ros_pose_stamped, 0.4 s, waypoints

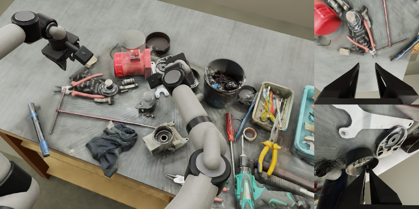R 651 -53 55, 51 -10 -85, 70 62 35, 9. L 505 304 137, -1 0 -100, -98 18 1, 41. Camera 4 -191 947, 48 18 -86, 35 -94 0
right_pose: {position: {x: 0.6506, y: -0.0526, z: 0.0553}, orientation: {x: 0.431, y: 0.861, z: 0.073, w: 0.261}}
right_gripper: {position: 0.0086}
left_pose: {position: {x: 0.5052, y: 0.3038, z: 0.1366}, orientation: {x: 0.641, y: -0.768, z: -0.002, w: 0.003}}
left_gripper: {position: 0.0408}

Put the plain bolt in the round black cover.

right_pose: {position: {x: 0.6590, y: -0.0619, z: 0.0460}, orientation: {x: 0.470, y: 0.839, z: 0.076, w: 0.262}}
right_gripper: {position: 0.0000}
left_pose: {position: {x: 0.5052, y: 0.3039, z: 0.1365}, orientation: {x: 0.641, y: -0.768, z: -0.002, w: 0.003}}
left_gripper: {position: 0.0423}
